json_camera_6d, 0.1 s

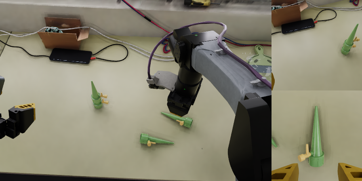R 130 41 696, -1 55 83, 44 -74 50, 38. L -288 22 560, 37 -42 83, 91 34 -23, 93. Camera 699, 0 -54 -84
{"right": {"position": [0.130, 0.041, 0.696], "rotation": [-0.897, -0.375, 0.234, 0.441, -0.743, 0.503], "gripper": 0.038}, "left": {"position": [-0.288, 0.022, 0.560], "rotation": [0.187, -0.840, -0.510, 0.909, 0.344, -0.234], "gripper": 0.093}}

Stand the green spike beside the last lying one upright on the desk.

{"right": {"position": [0.133, 0.043, 0.692], "rotation": [-0.887, -0.314, 0.340, 0.452, -0.745, 0.491], "gripper": 0.038}, "left": {"position": [-0.288, 0.021, 0.560], "rotation": [0.188, -0.839, -0.510, 0.909, 0.345, -0.234], "gripper": 0.093}}
